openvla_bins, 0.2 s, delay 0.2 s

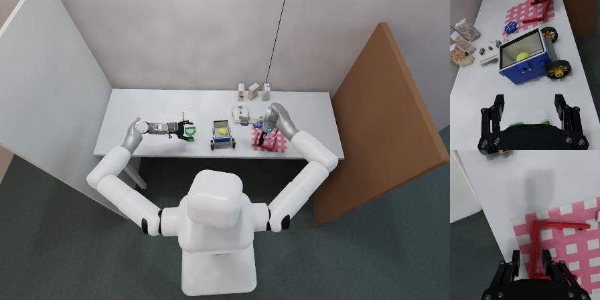R 198 -48 1353, -12 45 89, 31 -83 46, 31. L -184 -104 1298, 88 2 48, -1 100 -2, 70. Camera 1245, 1 -46 -89

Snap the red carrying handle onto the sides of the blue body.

134 131 133 128 134 128 114 128 128 128 128 128 128 248
